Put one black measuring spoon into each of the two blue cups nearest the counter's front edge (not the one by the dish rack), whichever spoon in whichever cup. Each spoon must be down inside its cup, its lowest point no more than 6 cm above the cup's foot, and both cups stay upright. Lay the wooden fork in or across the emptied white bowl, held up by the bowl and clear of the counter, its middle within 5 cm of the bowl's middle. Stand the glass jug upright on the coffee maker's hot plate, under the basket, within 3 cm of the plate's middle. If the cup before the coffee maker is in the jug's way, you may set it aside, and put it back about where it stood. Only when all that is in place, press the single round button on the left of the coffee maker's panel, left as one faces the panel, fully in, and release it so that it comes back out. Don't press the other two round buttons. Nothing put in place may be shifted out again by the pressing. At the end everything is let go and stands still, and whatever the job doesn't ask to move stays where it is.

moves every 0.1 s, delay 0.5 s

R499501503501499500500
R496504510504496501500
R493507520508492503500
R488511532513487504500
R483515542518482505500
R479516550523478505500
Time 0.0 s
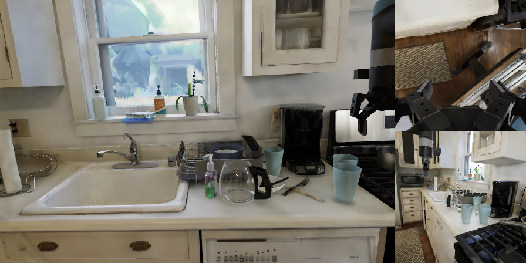C512 R611539396502600496598498479085

R476515554526475504500
R475513554528473503500
R474510551529473502500
R475507545528474501500
R477504537526477500500
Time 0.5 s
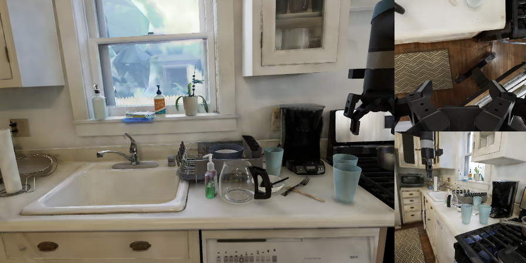C512 R607541406497599512600504493085

R481502529522480500500
R486502520516485499500
R491502512510490499500
R494503506506494500500
R497503502503497500500
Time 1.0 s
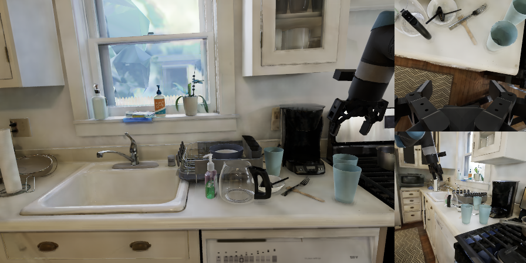C512 R600543420489593536598504519085

R498504500
R499504499
R499503499
R499503499
R500502499
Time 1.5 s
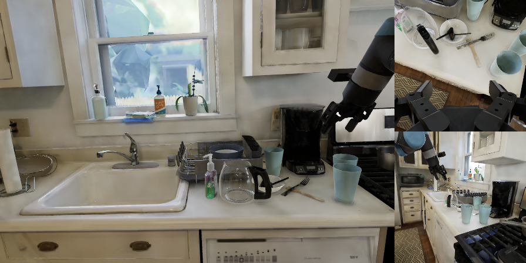C512 R597543426484587548595500531085

hold
hold
hold
hold
hold
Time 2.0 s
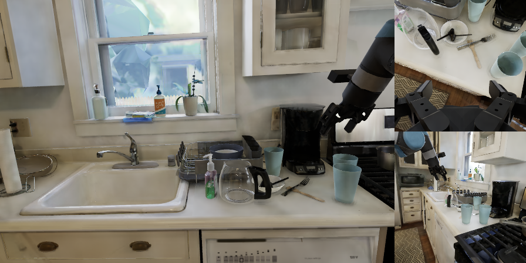C512 R597543425484586548595500532085

R497501504500499500500
R488506515501495501500
R475513530502490502500
R459523547504483504500
R444534560506477505500
R432546568508473507500
R424557570510470507500
R420566565511468508500
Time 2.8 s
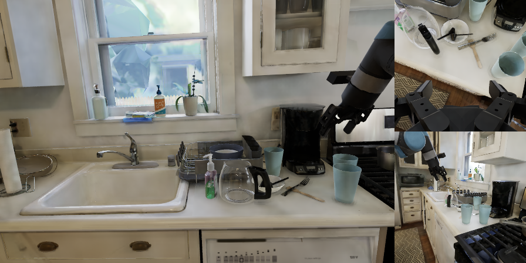C512 R596545427483586547594500534085

R422571556511469508500
R428570545511471507500
R438563533510475506500
R453549522508481505500
R469532513505488503500
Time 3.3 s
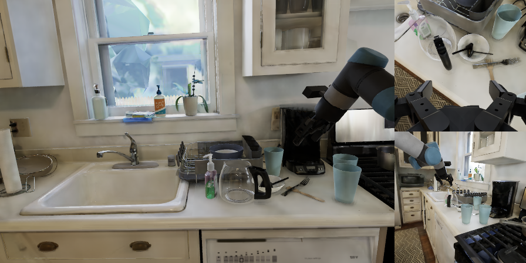C512 R577557446465581547582503557085

R482519508503493502500
R490509504502496501500
R495504503
R497502502
R498501501
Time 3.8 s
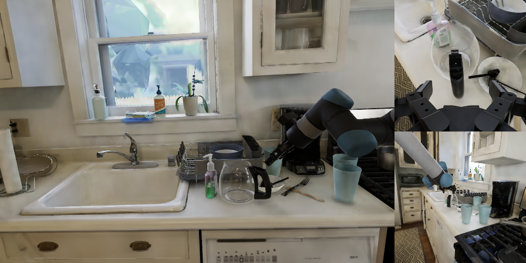C512 R558577457448574543564501577085

hold
hold
hold
hold
hold
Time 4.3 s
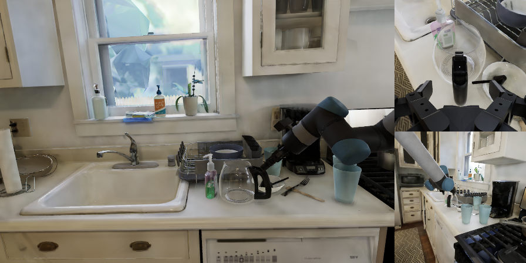C512 R557578458446573542562500578085

R497504503500500500467
R494508505500500500467
R491512507500500500467
R489515509
R488517510500500500476
R487518510499500500492
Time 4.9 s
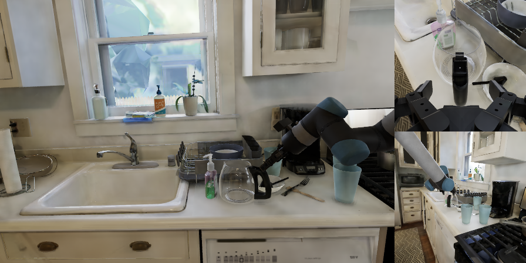C512 R556579458446573542562500579085

R487519510
R488518510
R489516509
R490515509
R493511506500500500460
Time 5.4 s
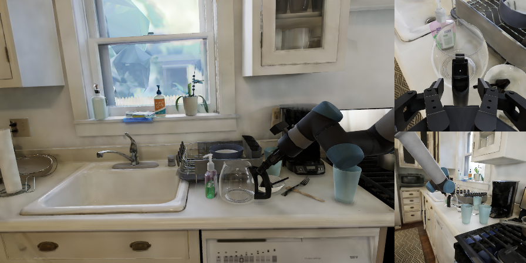C512 R553582461446573542561500579052

R495507504500500500460
R498504502500500500460
R499502501
R500501501500501499460
R500501501500501499472
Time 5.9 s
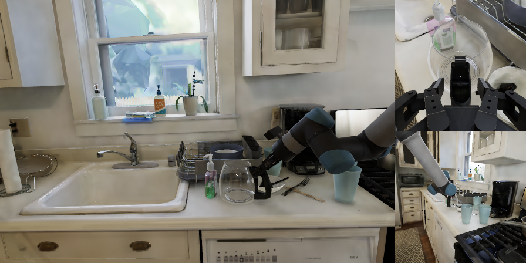C512 R550587463446573541561501579052

R500488498500501499472
R500476495500501500472
R500456490
R500437487500502500490
R515429488501508500490
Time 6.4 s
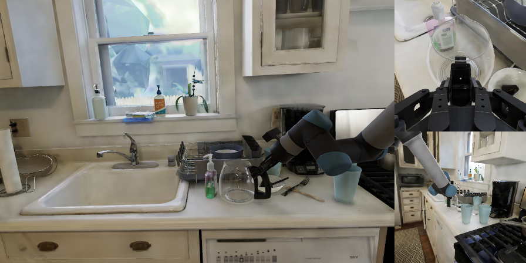C512 R549588464446573542561500579028

R530426491501514500490
R547430494501520500490
R559434497501523501490
R567439499501525501490
R571442500501526501490
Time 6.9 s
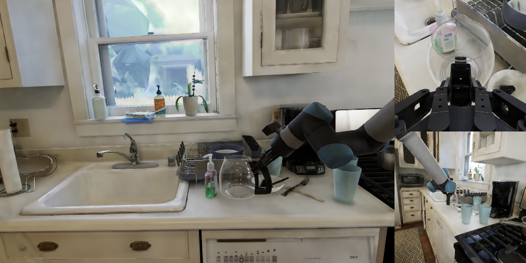C512 R549578462447574542562500578028

R574445501500526500490
R575446501500526500490
R576448501500526500490
R577448501500526500490
R577449501501527500490
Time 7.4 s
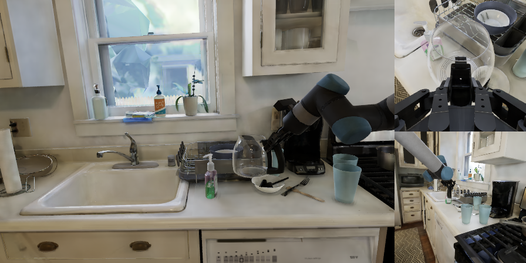C512 R564559461457573553578500563028

R559461500501520500490
R559460501501520500490
R552464501501518500490
R550466501501517500490
R538473501501513500490
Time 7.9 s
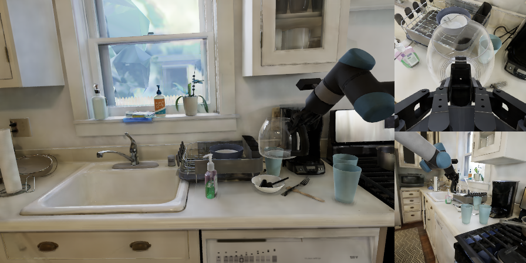C512 R589543462475574563593500537028

R526481500501508500490
R515487500501505500490
R508491499
R504493499
R502494499
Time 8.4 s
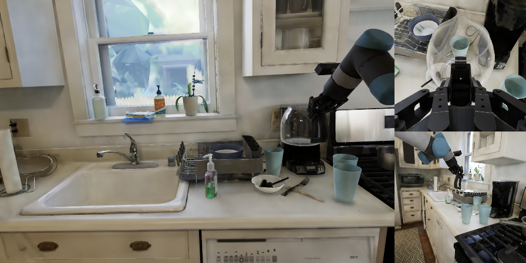C512 R604534462487574566598500520028

R502495500
R501497500
hold
hold
hold
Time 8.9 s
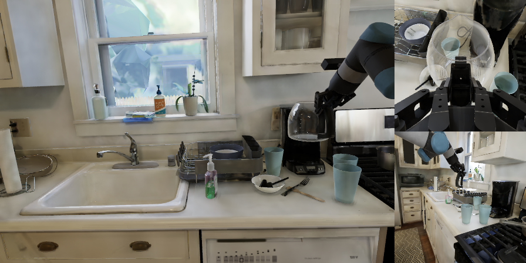C512 R606531462489574567599500517028

hold
hold
R501505507
R505518524
R512537547
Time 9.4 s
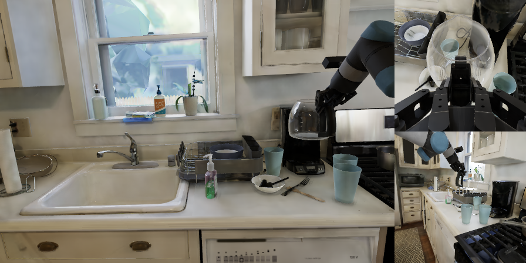C512 R607531462489573567599500516028

R521559571
R530581588
R526570572
R531581574
R533587569
R533589563
R529577550
R520555534
